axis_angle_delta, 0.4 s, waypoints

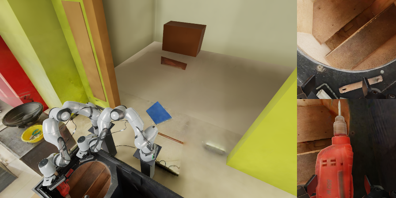R 633 -224 64, 15 16 -98, 98 -17 12, 89. L 317 -189 71, 6 -4 -100, 76 -64 8, 90. Camera 617 687 1507, -66 -36 -66, -48 88 0

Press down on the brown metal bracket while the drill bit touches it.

right position: -2.0 -0.5 2.0; rotation: -0.14 0.99 -0.03 2.3; gripper: 9.0
left position: 0.0 0.0 0.0; rotation: 0.27 0.82 0.50 0.5
